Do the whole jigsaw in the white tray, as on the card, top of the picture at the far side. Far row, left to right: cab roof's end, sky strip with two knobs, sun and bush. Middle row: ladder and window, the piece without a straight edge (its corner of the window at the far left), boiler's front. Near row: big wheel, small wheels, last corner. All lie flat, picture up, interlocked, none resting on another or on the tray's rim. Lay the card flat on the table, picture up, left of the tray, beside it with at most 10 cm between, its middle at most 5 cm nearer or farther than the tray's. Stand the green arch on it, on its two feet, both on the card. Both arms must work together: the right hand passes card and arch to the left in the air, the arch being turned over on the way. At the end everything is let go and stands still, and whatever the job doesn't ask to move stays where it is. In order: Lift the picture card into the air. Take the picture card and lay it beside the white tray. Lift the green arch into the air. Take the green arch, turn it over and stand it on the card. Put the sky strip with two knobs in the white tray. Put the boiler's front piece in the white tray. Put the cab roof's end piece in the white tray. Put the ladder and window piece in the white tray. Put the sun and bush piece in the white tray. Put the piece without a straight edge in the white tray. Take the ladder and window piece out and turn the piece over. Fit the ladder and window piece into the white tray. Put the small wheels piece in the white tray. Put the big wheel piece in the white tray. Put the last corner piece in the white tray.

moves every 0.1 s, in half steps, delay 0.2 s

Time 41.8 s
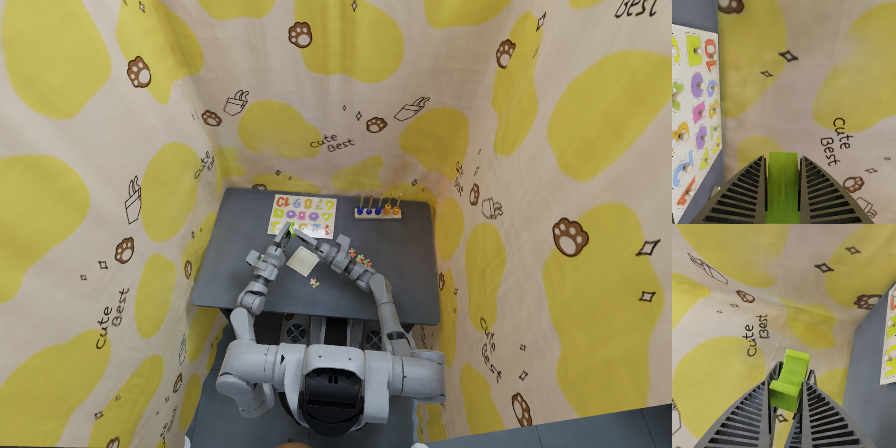C557 R465805435416483551499595530032e548795314 L460805442536495593490401499033e436800279

L500502500500500500490
L500500500500500500495
L500500500500500500495
L500500500500500500495
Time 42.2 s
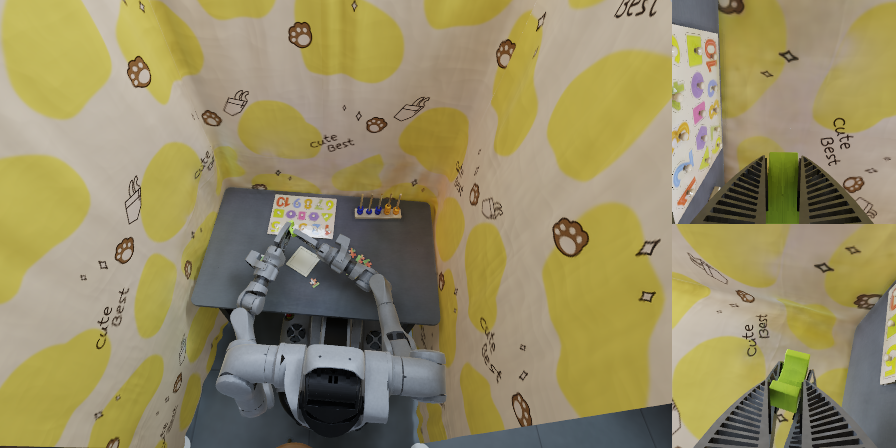C557 R465805435416483551499595530031e548795314 L460805442536495593490401499031e436800279

L500500500500500500505
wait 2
R500502500500500500516
R500502500500500500516
R500500500500500500511
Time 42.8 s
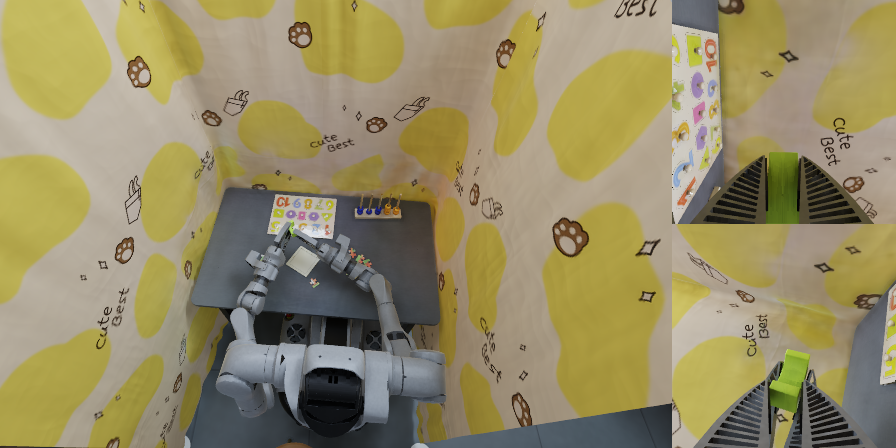C557 R465805435416483551499595530034e548795314 L460805442536495593489401499031e436800279

hold
hold
hold
hold
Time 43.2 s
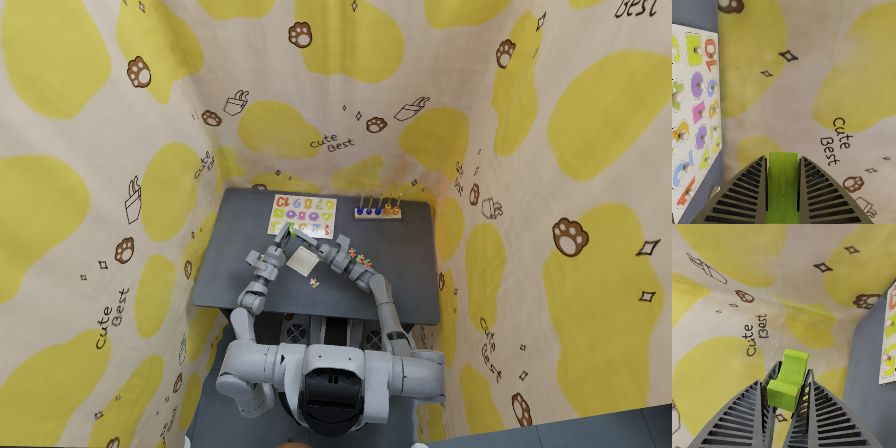C557 R465805435416483551499595530046e548795314 L460805442536495593489401499031e436800279

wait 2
R504500498
R510502495
R519504489
R527508482
R532508478 L498502498500502506500
R536508477 L496504496501504510500
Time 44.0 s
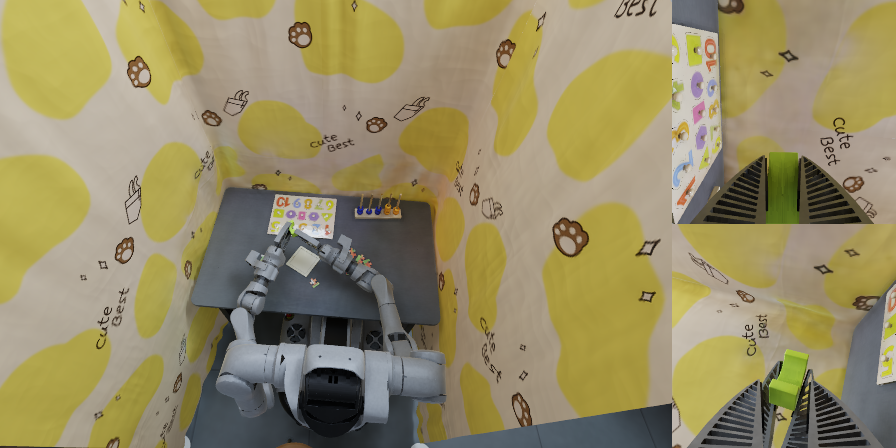C557 R467805434415483551500595531046e549795313 L460805442536495593489401499031e436800279

R540504477500504498500 L491508491504510522500
R543500479500508496500 L489510485506516532500
R546500476502510496500 L483516481507522546500
R550500474502512496500 L480518479506526554500
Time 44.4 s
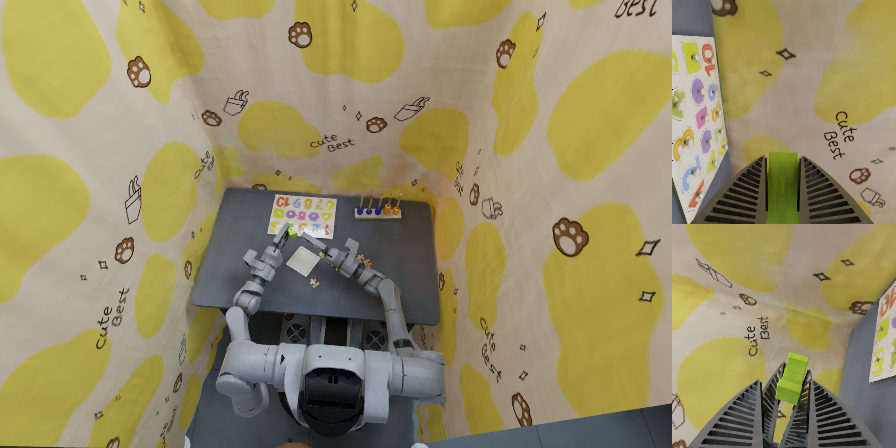C557 R475805431416484552501595532046e553798307 L458806441540497592500400497031e429798280

R562500471501516492500 L476518476506530560500
R570498469501518490500 L474520474507532566500
R578498464501520488500 L470524472505534572500
R582496464503522488500 L468522470504534574500
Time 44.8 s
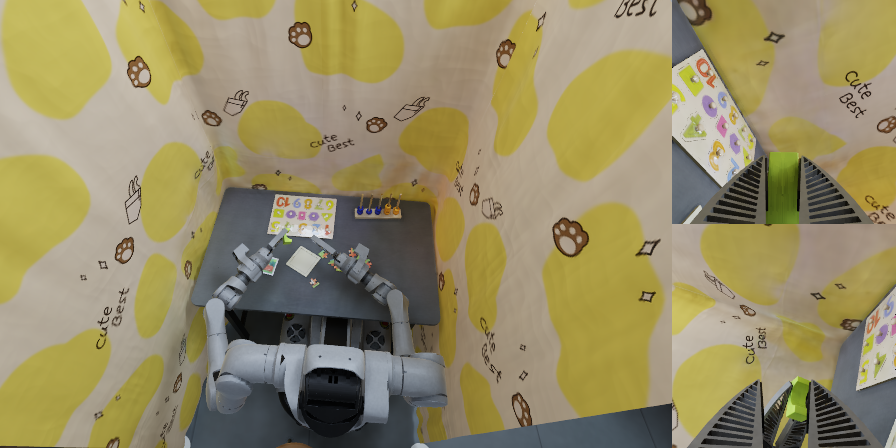C557 R486804427421487560510594534046e555800295 L454810436555512583536408489031e411791283

R587496459503524486500 L466520468504534574500
R591498459501526482500 L466522468502534574500
R595496457500526480500 L466526468499530572500
R597496455500526478500 L468526468499528568500
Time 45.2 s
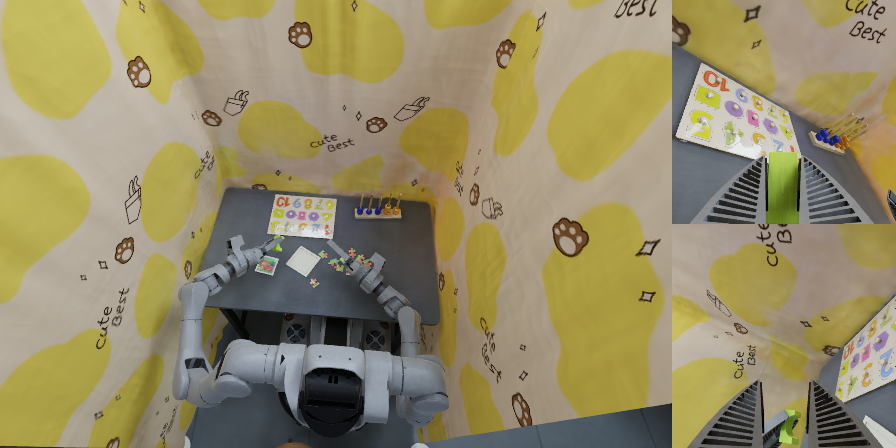C557 R504801421431493572525591533046e557801278 L447814431559540570573437473031e392776289

R599498454500528476500 L470532470499526562500
R599496454500528474500 L470534472498524558500e464416531
R599496456500528472500 L472540476498518550500e474430528
R599496456500526472500 L475544482499514544500
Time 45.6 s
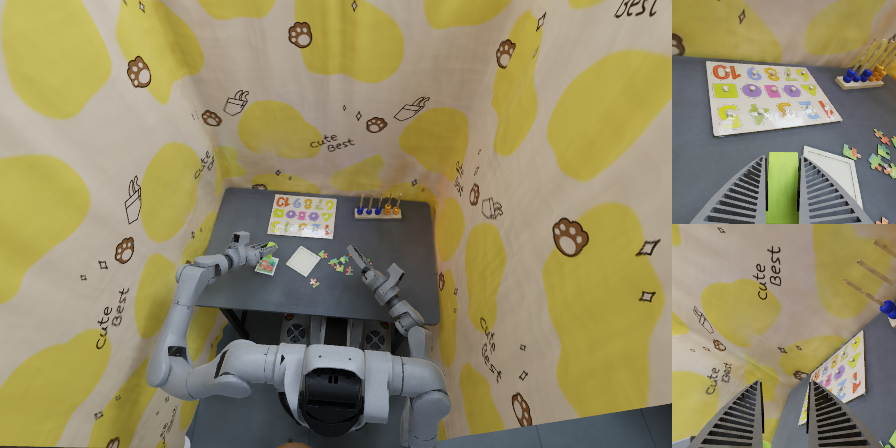C557 R522799414444500583543585529046e557798261 L442819426549562561587471459031e383761294

R597494457498524472500 L483542487498510528500
R595496459498524472500 L489538491499506518500
R589494461500522472500 L492532499501502510500
R587496461500520474500 L498528502
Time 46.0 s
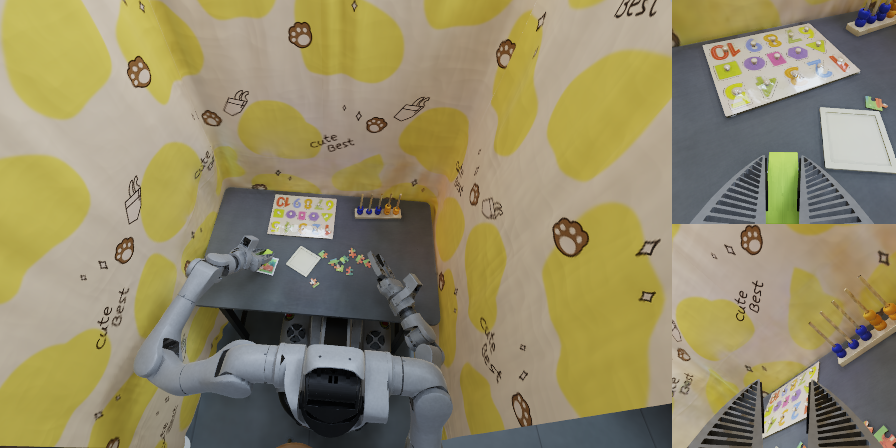C557 R545797406464510593567572518046e557791245 L437829421534576555586497450031e379751299

R582496464500518474500 L496522502
R576496466500516474500 L496514502
R566496471500514478500 L498508500
R560498473499512480500
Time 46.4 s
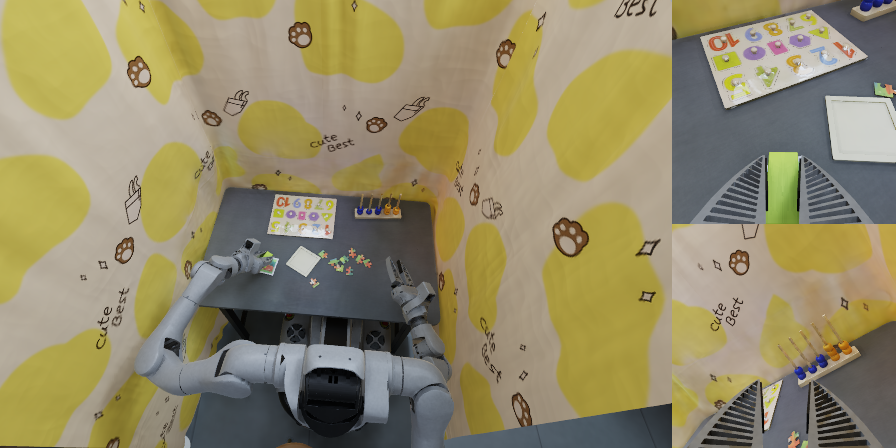C557 R561795400478515596580559509046e557786236 L437833421532577555586500449031e379751300

R551498478499510484500
R543498481499508486500
R531500486499504490500
R519502491500502494500
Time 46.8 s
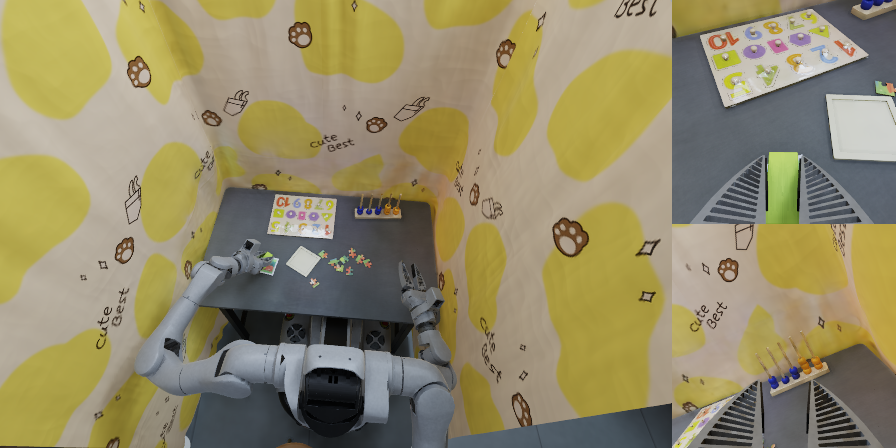C557 R574793395489517598589545502046e557781230 L437834421532577555586500449031e379751300

R508502493
R504504496
R502502498
hold
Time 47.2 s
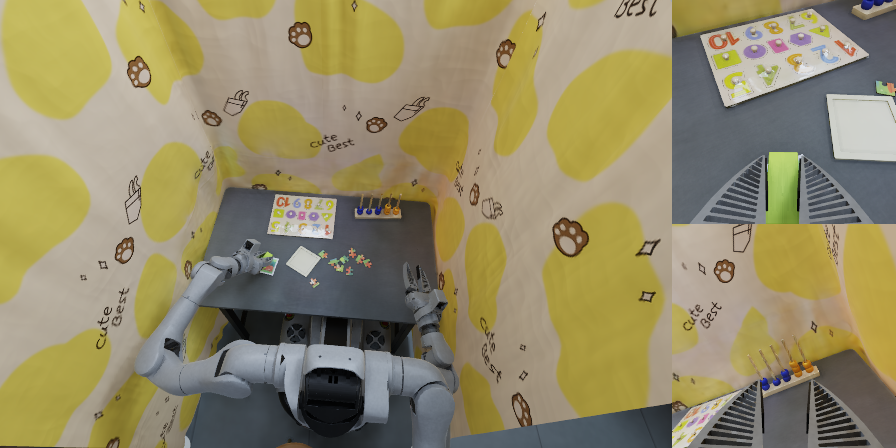C557 R578793393491517598591542501046e557779228 L437834421532577555586500449031e379751300

R502502498
R502502498
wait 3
L500502500
L500504500500496500500
L498510502500492498500
L502514498500492498500
L504516498500490498500
L504518496498490498500
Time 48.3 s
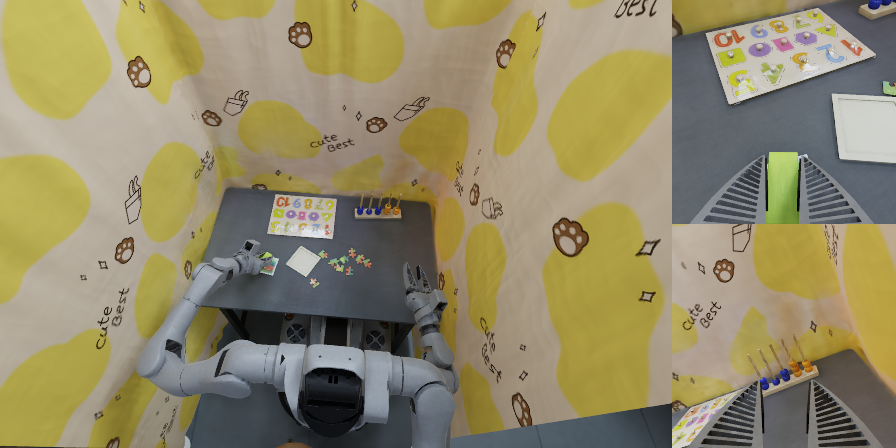C557 R578793393492517598591542500046e557779228 L436836422530577557588501452031e380753299

L506516496498492498500
L504510500500492500500
L506506498
L506504498e498494504
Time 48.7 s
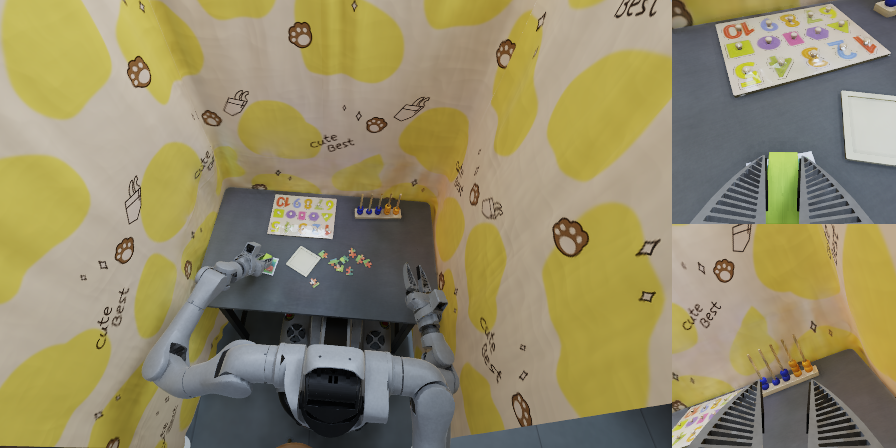C557 R578793393492517598591542500046e557779228 L435839422526577559591501459031e381758298

L506502498498500498518e496488504
L502502498498500500518
L502500498500500500511
hold
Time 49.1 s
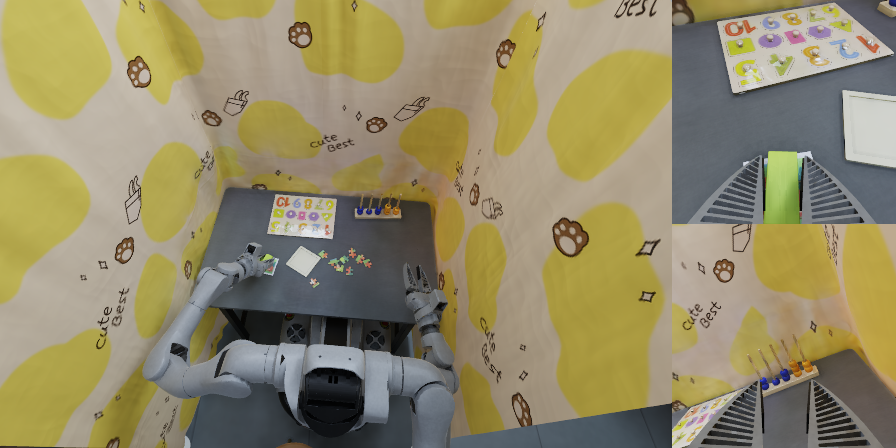C557 R578793393492517598591542500046e557779228 L436840422526577559592500460042e382758298

hold
hold
hold
hold
hold
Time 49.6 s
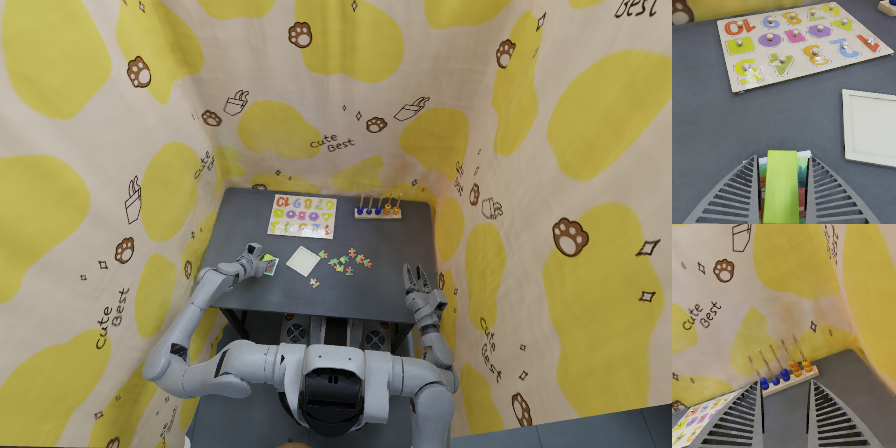C557 R578793393492517598591542500046e557779228 L436840422526577559592500460048e382758298

L500498500
L498498500
L498484496
L498470494
L497458488498500500512
L497452486498500500512e488470497
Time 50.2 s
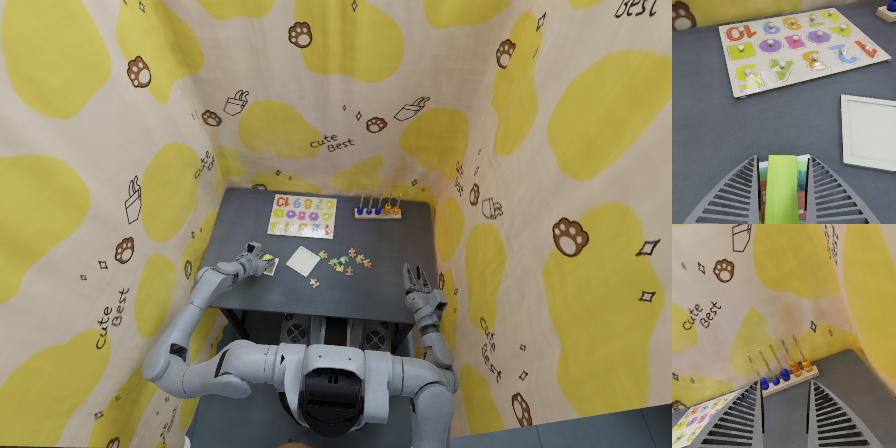C557 R578793393492517598591542500046e557779228 L436838422526576560592500460048e381758298

L513454489498500502507e491470509
L527458492
L554466502498508502500
L573478513496512502500e499468564
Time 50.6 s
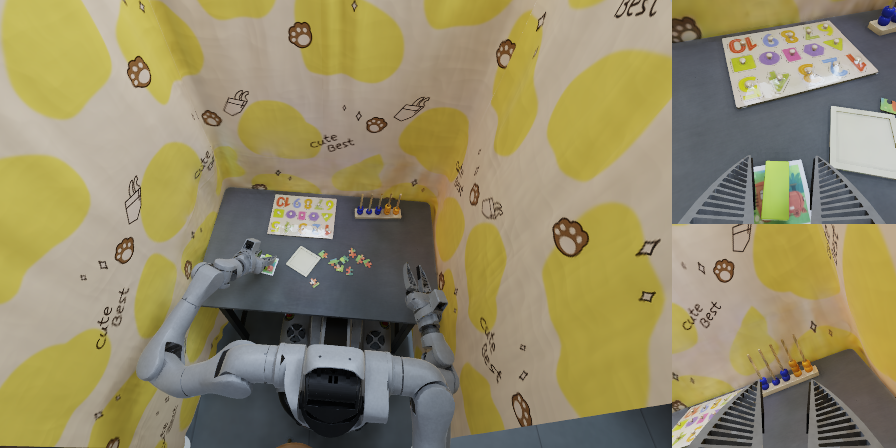C557 R578793393492517598591542500046e557779228 L438828420526577559592500461059e380753299

L588482523496518504500e501448592
L587476538498522506500
L596468545499530508500
L604466546497536508500e544486627
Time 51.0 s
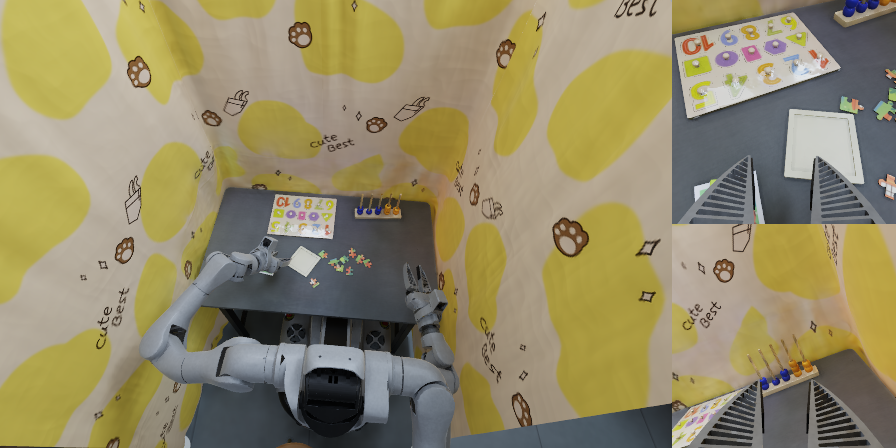C557 R578793393492517598591542500046e557779228 L453828418530580551588498452060e380749310

L606462552497540508500e554474632
L601458557499544510500
L596462547497548512500
L589464541495550514500
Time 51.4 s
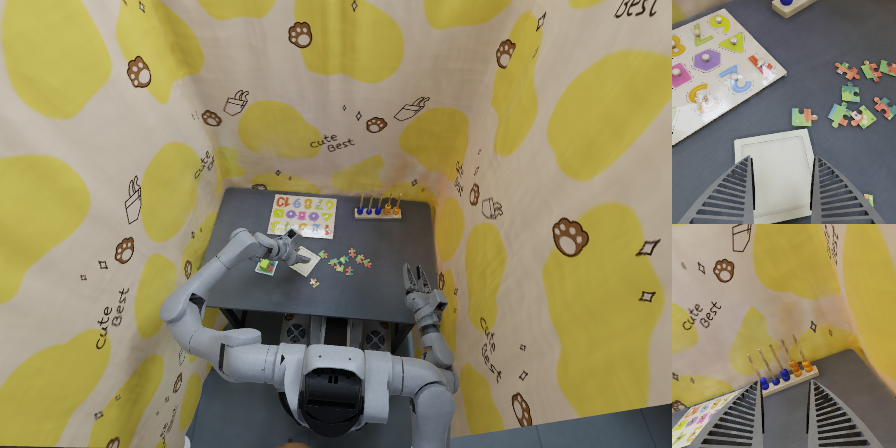C557 R578793393492517598591542500046e557779228 L477829421537586534570498428060e390745337

L567460541497552516500e578388602
L553454544501554516500e581386584
L530450546505556516500
L519460533503558518500
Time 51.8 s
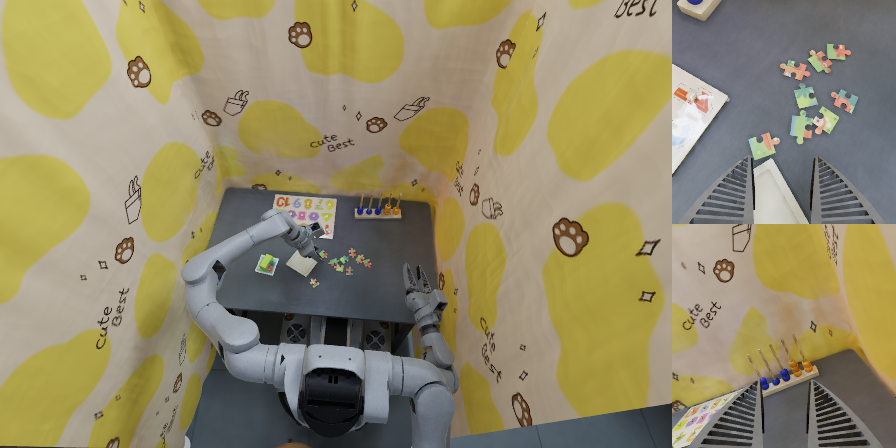C557 R578793393492517598591542500046e557779228 L491831423535593511538496408060e406731359

L510470525505556520500
L510476521505556518500
L507482514505556518500
L507486512507554519500
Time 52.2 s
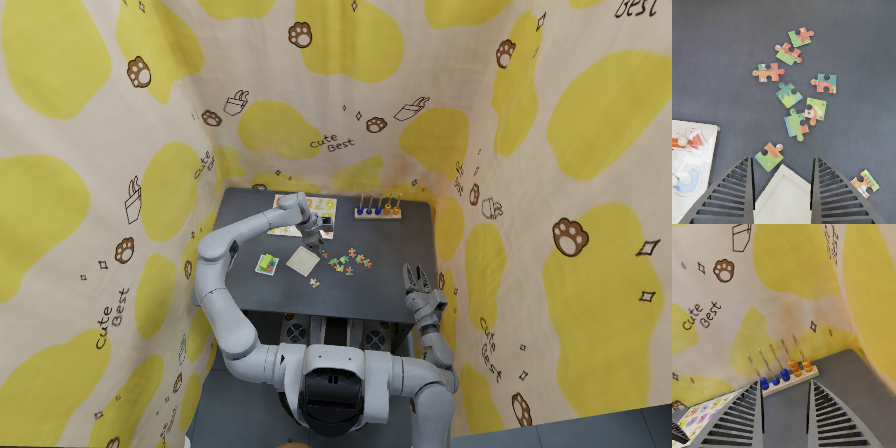C557 R578793393492517598591542500046e557779228 L493827426525597498499499400060e420717369

L507490510509550517500
L505490510509548515500e551462508
L503492508507542514500e546458505
L509482511509536511500
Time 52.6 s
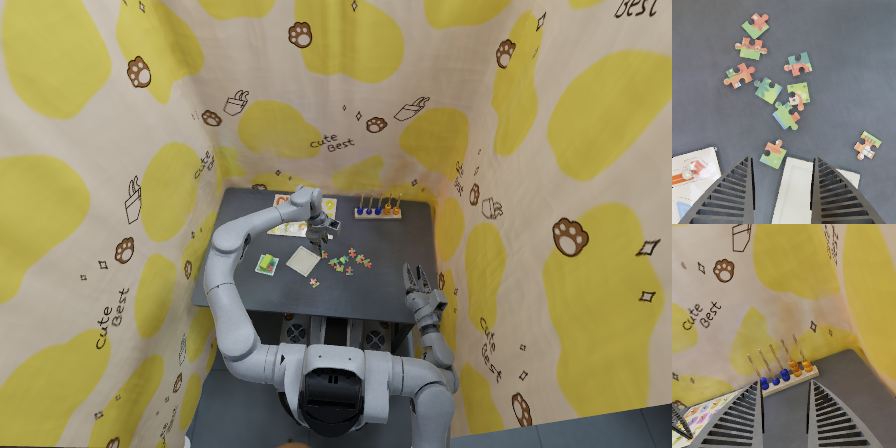C557 R578793393492517598591542500046e557779228 L494826427512599495466500406060e430712372

L507488508509530509500
L500494506509526509500
L500496504506518506500e522470498
L500494504504512504500e524466496
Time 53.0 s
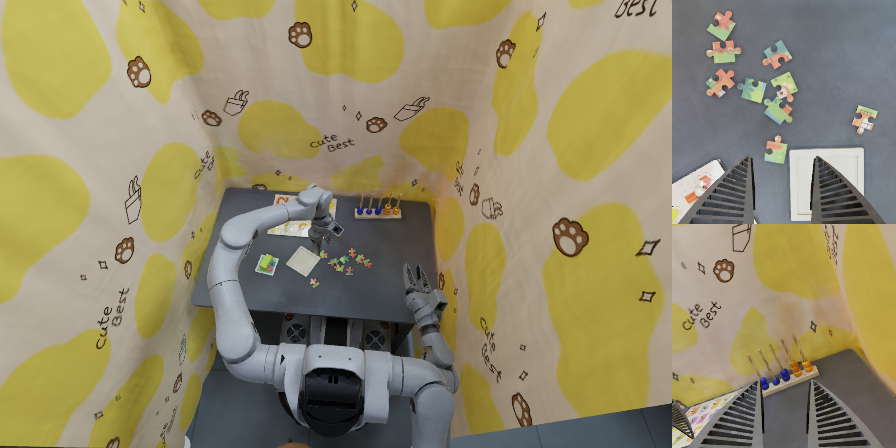C557 R578793393492517598591542500046e557779228 L494826427503600498443500418060e437707372

L507484510504508502500
L505490508
L500496504
L500496502
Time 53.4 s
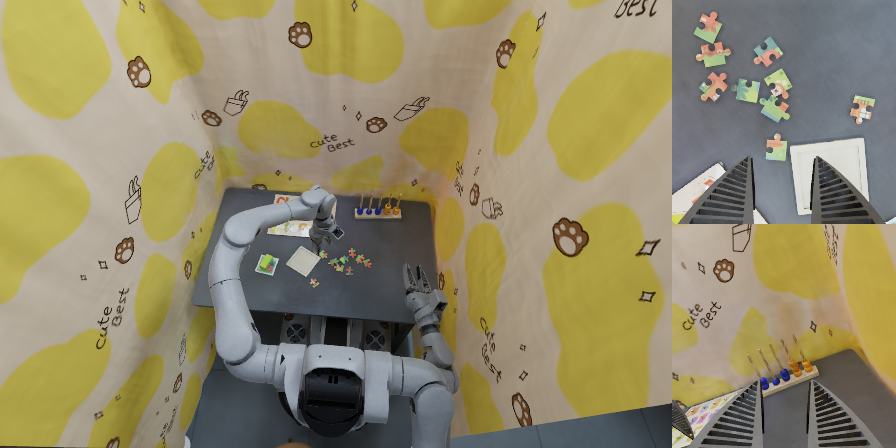C557 R578793393492517598591542500046e557779228 L493825428500600501435500424060e441703372

hold
hold
hold
hold
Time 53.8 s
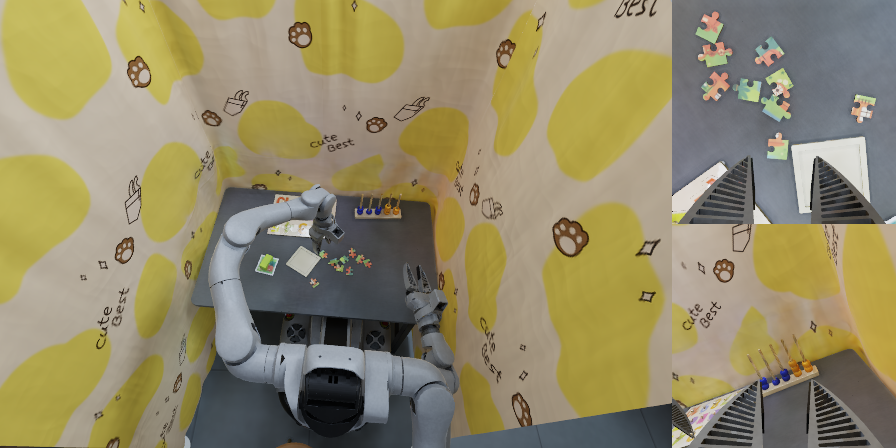C557 R578793393492517598591542500046e557779228 L494825428500600501435501424060e441702372

L500500500500490500483
L500500502500480500483
L502500504500462500493
L502500504500446498500
L500504502500432500500e524494500
